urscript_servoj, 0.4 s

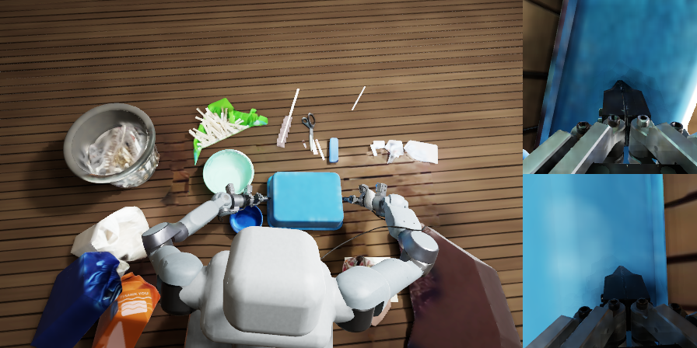R joints -24 41 -50 40 86 -29 -42, 471 -374 82, 28 55 -79, 6 -83 -55, 0. L joints 39 -59 35 -62 -117 27 5, 440 0 77, 30 -76 -58, 29 -50 81, 0. Camera 16 24 1502, 36 2 -93, 8 -100 1
servoj([-0.4181, 0.7160, -0.8685, 0.6983, 1.4928, -0.5126, -0.7262]) # right
rq_move(255) # right
servoj([0.6819, -1.0328, 0.6082, -1.0799, -2.0364, 0.4724, 0.0863]) # left
rq_move(255) # left

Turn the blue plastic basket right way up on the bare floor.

servoj([-0.4356, 0.6932, -0.8499, 0.7450, 1.5377, -0.5207, -0.7230]) # right
servoj([0.6994, -1.0170, 0.5992, -1.1237, -2.0623, 0.4578, 0.0854]) # left
